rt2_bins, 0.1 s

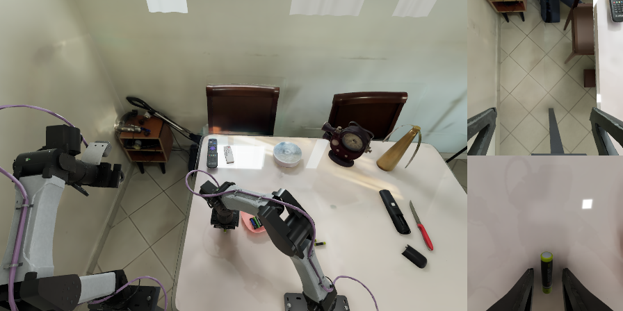R 257 -5 16, 0 0 -100, -4 -100 0, 26. L 277 356 305, 48 1 -88, -1 -100 -2, 90. Camera -109 -49 885, 64 2 -76, 4 -100 0

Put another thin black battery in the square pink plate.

0 128 128 128 128 128 128 187 128 128 128 128 128 128 0
